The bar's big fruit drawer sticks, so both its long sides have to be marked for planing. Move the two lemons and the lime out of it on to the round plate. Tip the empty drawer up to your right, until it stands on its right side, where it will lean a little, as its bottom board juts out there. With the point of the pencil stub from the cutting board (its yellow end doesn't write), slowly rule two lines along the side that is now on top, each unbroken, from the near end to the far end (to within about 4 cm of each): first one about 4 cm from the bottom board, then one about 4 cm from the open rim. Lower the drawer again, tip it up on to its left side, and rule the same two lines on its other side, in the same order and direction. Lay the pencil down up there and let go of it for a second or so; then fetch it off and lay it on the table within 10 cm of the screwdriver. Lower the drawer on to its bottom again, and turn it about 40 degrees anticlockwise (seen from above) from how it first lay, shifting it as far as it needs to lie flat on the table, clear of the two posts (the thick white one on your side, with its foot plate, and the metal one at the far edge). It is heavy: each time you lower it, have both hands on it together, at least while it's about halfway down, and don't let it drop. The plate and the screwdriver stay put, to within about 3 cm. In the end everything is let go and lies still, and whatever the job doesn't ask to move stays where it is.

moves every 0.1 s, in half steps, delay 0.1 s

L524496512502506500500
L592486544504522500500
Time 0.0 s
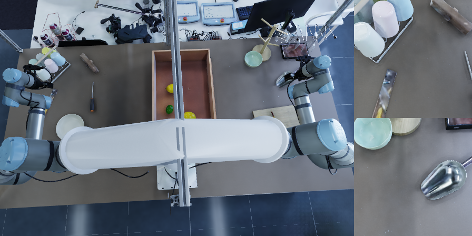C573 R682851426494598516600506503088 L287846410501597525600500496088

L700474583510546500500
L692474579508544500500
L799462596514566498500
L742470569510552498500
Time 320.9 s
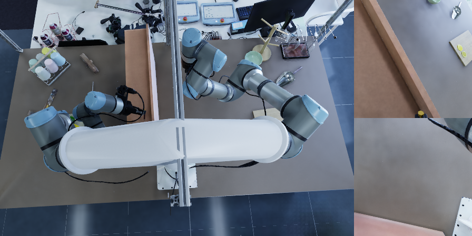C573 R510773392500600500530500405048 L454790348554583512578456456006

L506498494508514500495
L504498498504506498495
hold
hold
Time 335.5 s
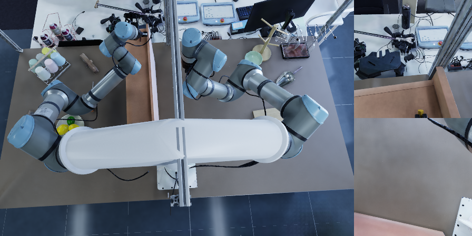C573 R510773392500600500530500405048 L441799475510583554599493492006

L496494546502496504495
L496494548502494504495
L498494542504496504495
L498494544504496504495
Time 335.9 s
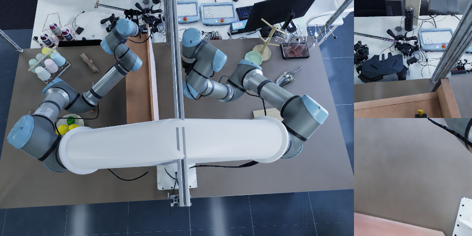C573 R510773392500600500530500405048 L440799480508583555600494494006

L498494544504496504495
L498494546504496504495
L498492542502496504495
L498492544502496504495
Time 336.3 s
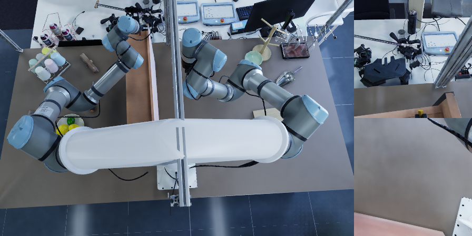C573 R510773392500600500530500405048 L440799485506583556600496496006

L496492544504496504495
L496492548504496504495
L498494542504496504495
L498494544504496504495
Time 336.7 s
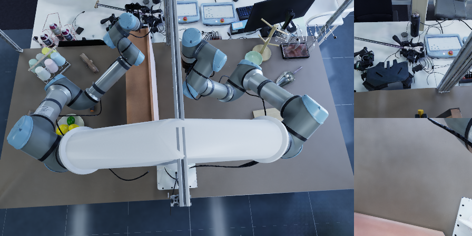C573 R510773392500600500530500405048 L439799490503582557600498498006

L498494544504496504495
L498492546502496504495
L498492542502496504495
L498480532
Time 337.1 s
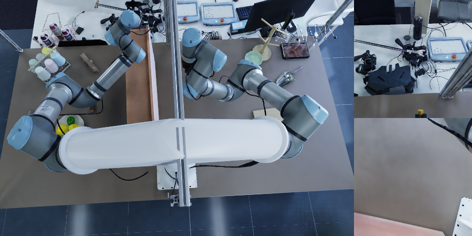C573 R510773392500600500530500405048 L438799496501582558600499500006

L500468520
L502458512
L502456506
L502452504
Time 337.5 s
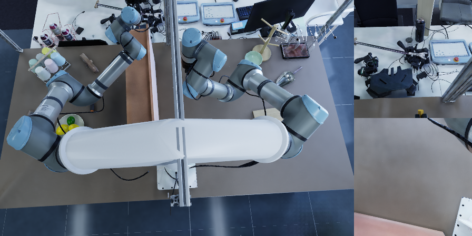C573 R510773392500600500530500405048 L438797499499581558600500501006

L502450502
L502446500
L502448500
L504458500
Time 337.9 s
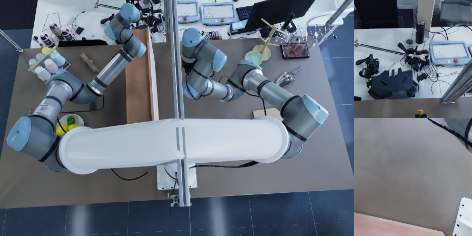C573 R510773392500600500530500405048 L438792499499581558600500501006

L504470500
L504480500
L504486500
L504490498
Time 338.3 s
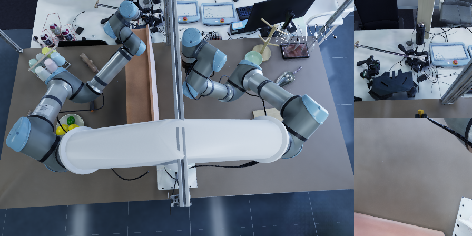C573 R510773392500600500530500405048 L438788499499581558600500501006

L504492498
L502494498
hold
hold
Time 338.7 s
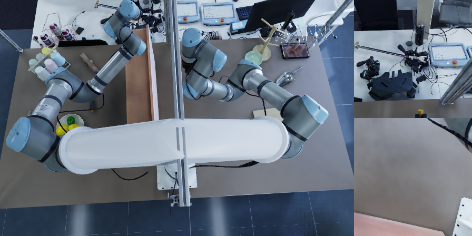C573 R510773392500600500530500405048 L438787499499581558600500501006

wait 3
L500504496500502500495
L502508482502508500495
L504514460502518500495
L506524430502528500495
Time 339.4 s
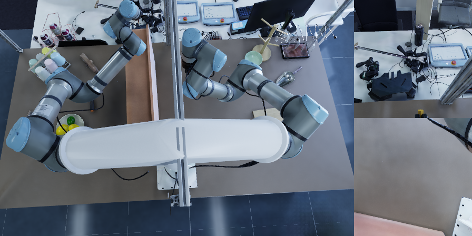C573 R510773392500600500530500405048 L439787498500581559600500499006

L511532394504542500495
L513532358506552500495
L513530322508564500495
L511522288510572500495
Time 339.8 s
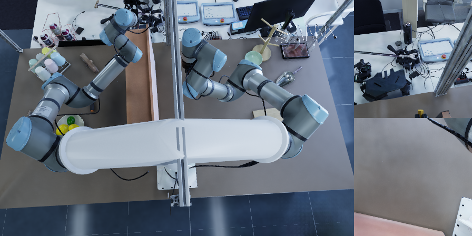C573 R510773392500600500530500405048 L440789487509580560599500484006

L507512256512578500495
L503500226516582500495
L501496280512564500495
L497484264514564500495
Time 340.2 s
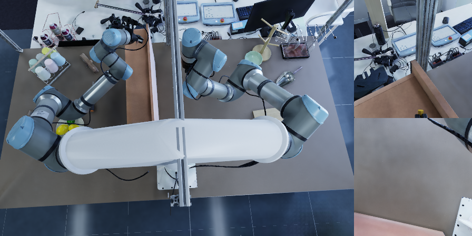C573 R510773392500600500530500405048 L441790460528577558589502455006

L495472250516566500495
L495476300514552500495
L493464276516556500495
L489454262518558500495
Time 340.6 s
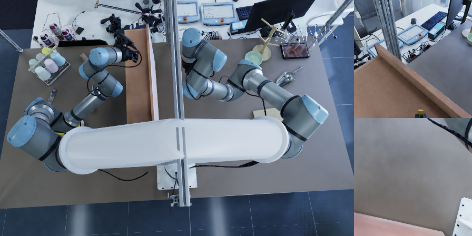C573 R510773392500600500530500405048 L440787433542573554575506434006

L485444244520562498495
L489454296516548498495
L487450302516546498495
L487452322516540500495
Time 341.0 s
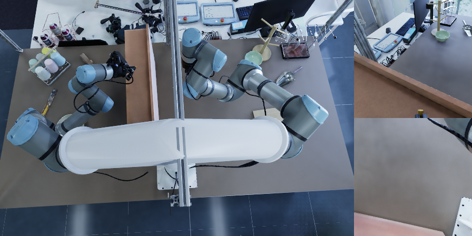C573 R510773392500600500530500405048 L439781406554569548557511419006

L489454338514536500495
L491462370512528500495
L492476412508520500495
L496486446504512500495
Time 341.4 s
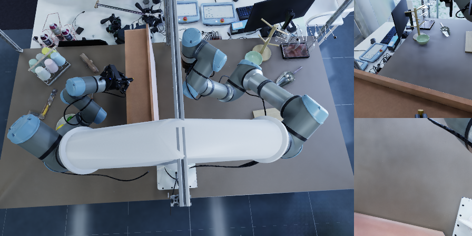C573 R510773392500600500530500405048 L437776387561566544545516412006

L498494472502506500495
L500500486
L500502492
L500502496
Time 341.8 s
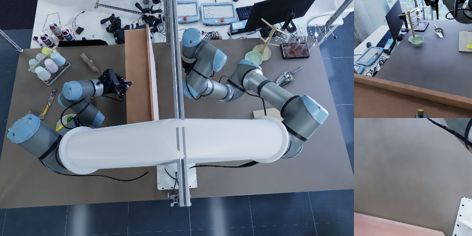C573 R510773392500600500530500405048 L437774382563565542542518411006

hold
hold
L508512482496506500495
L526540436492516498495
L549570370484532496495
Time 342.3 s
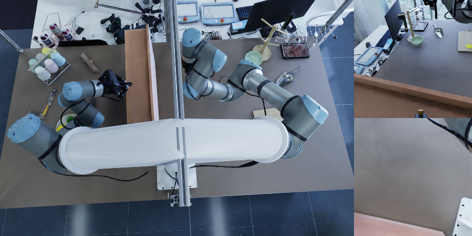C573 R510773392500600500530500405048 L437775381563565541541517410006

L565590306478546494495
L569592262474554492495
L553568304478544494495
L543550312480542492495
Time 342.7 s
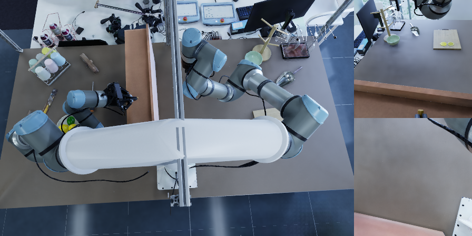C573 R510773392500600500530500405048 L444785361570567525526509404006

L529530352484532494495
L519518396488522496495
L510510434492514496495
L506504464496508498495
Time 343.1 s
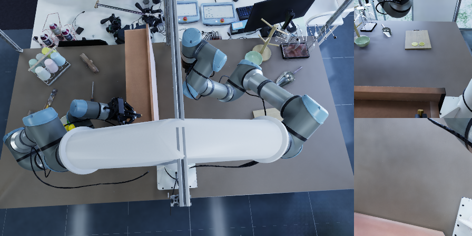C573 R510773392500600500530500405048 L448790342574566510512501401006

L502502484
L500500494
hold
hold
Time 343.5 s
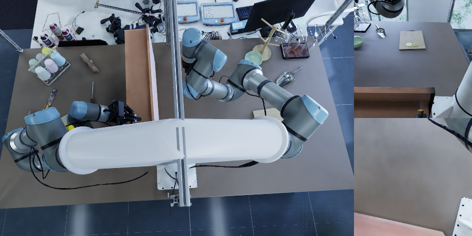C573 R510773392500600500530500405048 L449790339575566507509500400006

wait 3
L496508502
L494514500
L490520500
L488522498
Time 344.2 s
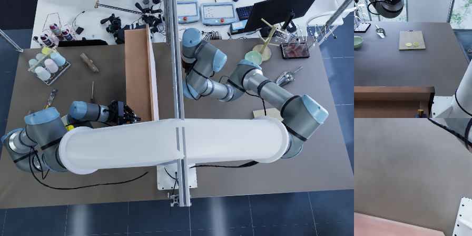C573 R510773392500600500530500405048 L448790339575566507509500400006

L488522498
L490520498
L492520498
L494518498
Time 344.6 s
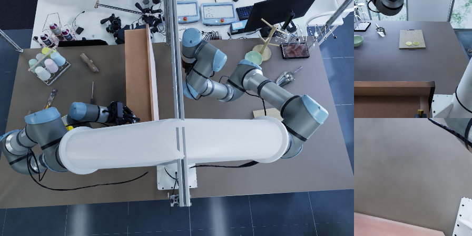C573 R510773392501600500530500405048 L447793339575566507509500400006

L496518498
L496516498
L500514500
L502512500
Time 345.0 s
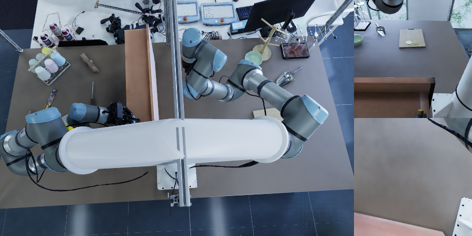C573 R510773392501600500530500405048 L446795339575566507509500400006

L504512500
L506510500
L506510500
L506510500
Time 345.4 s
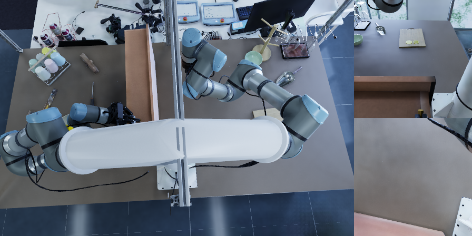C573 R510773392500600500530500405048 L447796339575566507509500400006

L506508500
L508508500
L508506500
L508506500
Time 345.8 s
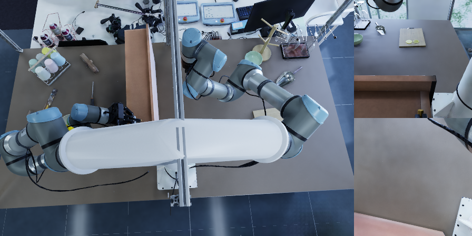C573 R510773392501600500530500405048 L447797339575566507509500400006

L506508500
L506508500
L506508500
L506508498
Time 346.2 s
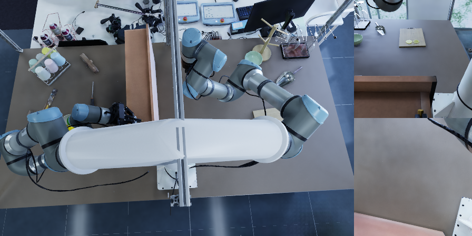C573 R510773392501600500530500405048 L448797339575566507509500400006

L506508498
L504506498
L504504500
L502504500
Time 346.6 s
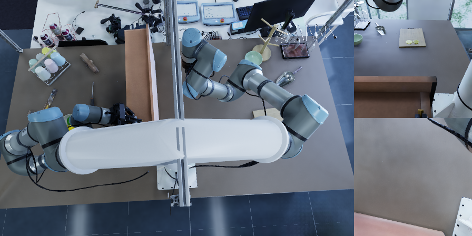C573 R510773392501600500530500405048 L448798339575566507509500400006

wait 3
L500502512
L498502524500498500495
L496500536500496498495
L496500538
L496498540
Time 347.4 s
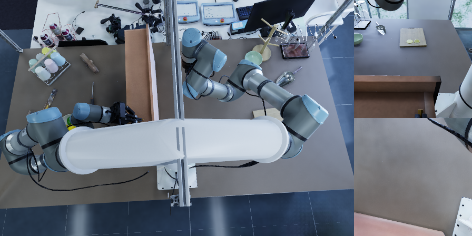C573 R510773392501600500530500405048 L448798341575566507510500400006

L496498542
L496498546500496496495
L496496542
L496496544
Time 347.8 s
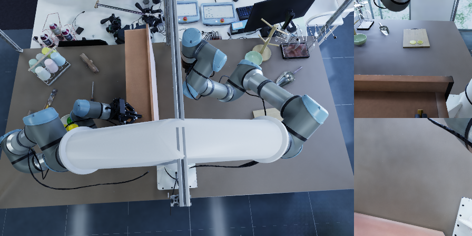C573 R510773392501600500530500405048 L448799346576565508511500401006

L496496544
L496496546500496496495
L496498542
L496498544
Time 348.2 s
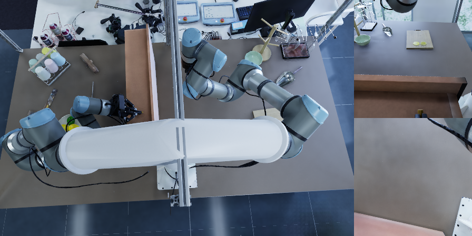C573 R510773392501600500530500405048 L447798351576564509512500401006

L496498544
L496496546502496496495
L496496542
L496496544
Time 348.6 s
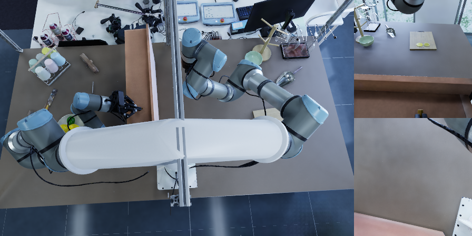C573 R510773392501600500530500405048 L447798357577563510513500401006

L496496544
L496498546500498496495
L496498542
L496498544500496496495
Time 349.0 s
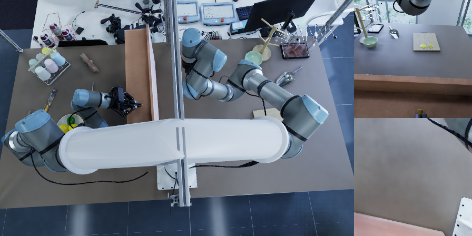C573 R510773392501600500530500405048 L446798362577562511514500401006

L494498544
L494496548
L496496542
L496496544502496498495
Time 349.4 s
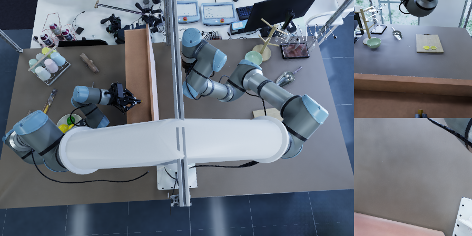C573 R510773392501600500530500405048 L446798367578561512516500401006

L496496544
L496498546502496496495
L496498542
L496498544
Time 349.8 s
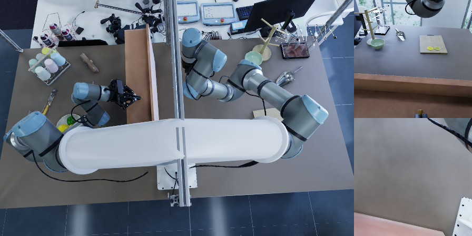C573 R510773392501600500530500405048 L445798372578561514517500401006

L496498544500498496495
L494496546
L494496542500496496495
L494496544
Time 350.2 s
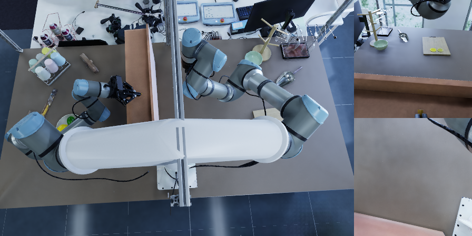C573 R510773392501600500530500405048 L445798378579560514518500402006

L496496544
L496496546502496498495
L496498542
L496498542502496496495
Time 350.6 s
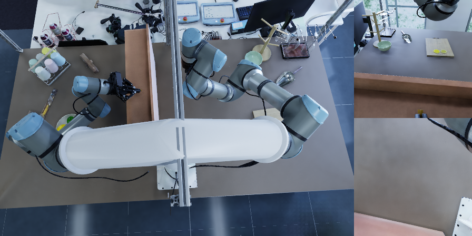C573 R510773392501600500530500405048 L444798383579559515519500402006

L496498544
L496496546
L496496542
L496496544500498498495
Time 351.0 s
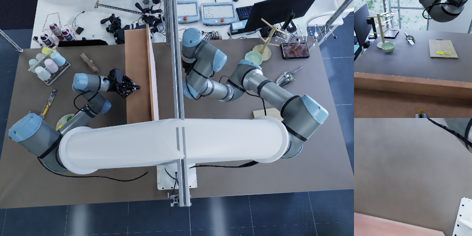C573 R510773392501600500530500405048 L444798388580558517521500402006

L496496544500498496495
L494498546500496496495
L496498542
L496498544
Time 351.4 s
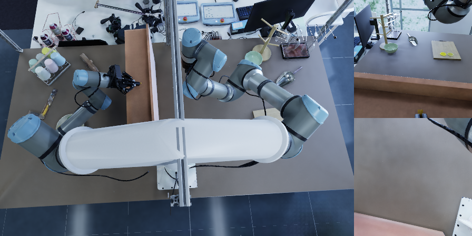C573 R510773392501600500530500405048 L443798394580557517522500402006

L496496544502496498495
L494496546
L496496542
L496496544502498496495
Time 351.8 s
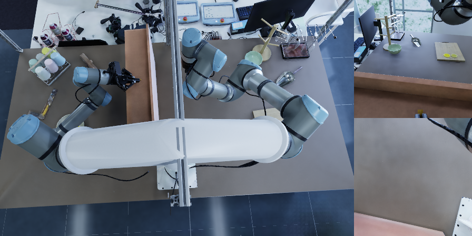C573 R510773392501600500530500405048 L443798400580556519523500403006

L496496544
L494496546502496496495
L494498542
L494498542
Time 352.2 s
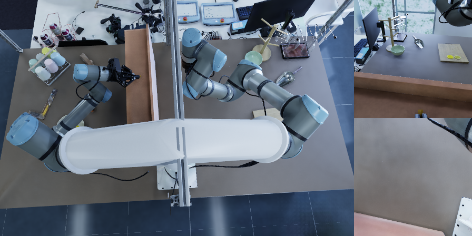C573 R510773392501600500530500405048 L442798404581555520524500403006

L496496544502496496495
L496496546
L496496542
L496496544
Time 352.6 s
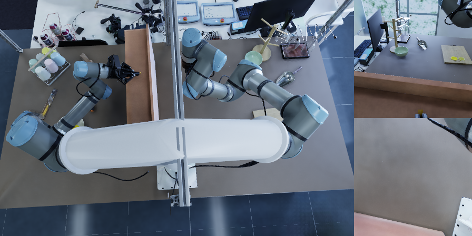C573 R510773392501600500530500405048 L442798409581554521525500403006

L496496544500498496495
L496496546
L496496542500496496495
L496496544
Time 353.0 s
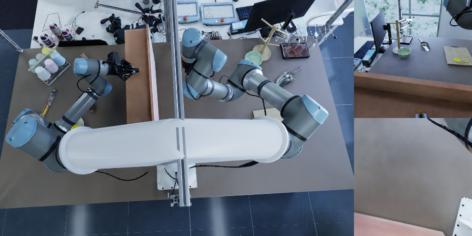C573 R510773392501600500530500405048 L441798415582553522526500403006

L496496544
L494496546502496498495
L496496542
L494496544
